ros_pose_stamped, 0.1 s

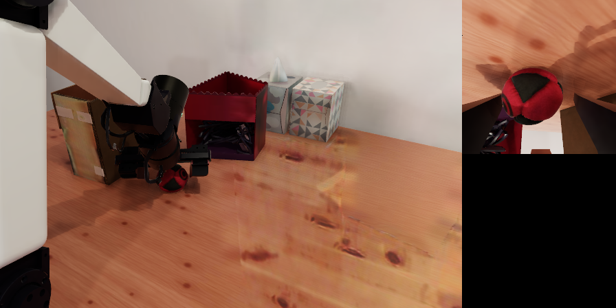R 397 149 23, 50 35 -79, -58 82 0, 80. Camera -57 -273 394, 75 46 -47, 52 -85 0
pose: {position: {x: 0.3974, y: 0.1485, z: 0.0234}, orientation: {x: -0.287, y: 0.903, z: 0.097, w: 0.305}}
gripper: {position: 0.0805}

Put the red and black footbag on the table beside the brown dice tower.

pose: {position: {x: 0.3966, y: 0.1469, z: 0.0260}, orientation: {x: -0.287, y: 0.903, z: 0.096, w: 0.306}}
gripper: {position: 0.0818}
